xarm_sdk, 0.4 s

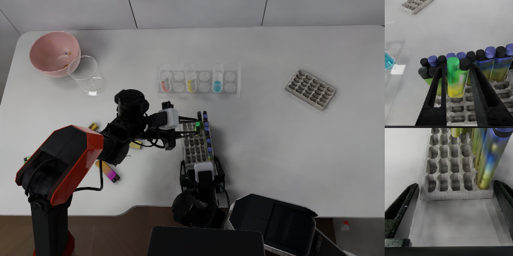R 277 10 14, 92 14 -36, 14 -99 -2, 77. L 347 22 88, 15 -95 -27, -98 -10 -19, 22. Camera 8 -15 868, 40 5 -92, 3 -100 -4
right.set_servo_cartesian([277.0, 10.0, 14.2, -177.2, -68.9, 5.6])
right.set_gripper_position(693)
left.set_servo_cartesian([346.9, 22.2, 88.2, -144.4, -70.5, -118.4])
left.set_gripper_position(195)

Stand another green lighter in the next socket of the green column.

right.set_servo_cartesian([277.0, 9.9, 14.3, -177.2, -68.9, 5.6])
right.set_gripper_position(590)
left.set_servo_cartesian([349.6, 12.5, 80.8, -146.4, -69.1, -115.1])
left.set_gripper_position(0)
